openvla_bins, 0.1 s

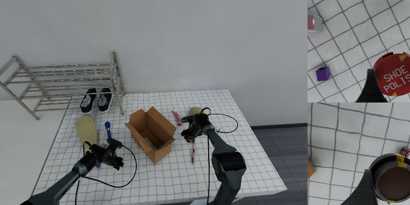R 226 212 930, -5 57 82, 97 -18 18, 60. L -207 313 797, 8 49 87, 92 30 -26, 56. Camera 926, 1 -67 -74

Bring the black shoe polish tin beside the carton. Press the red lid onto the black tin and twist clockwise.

129 135 118 127 128 128 50 124 128 120 135 129 125 39
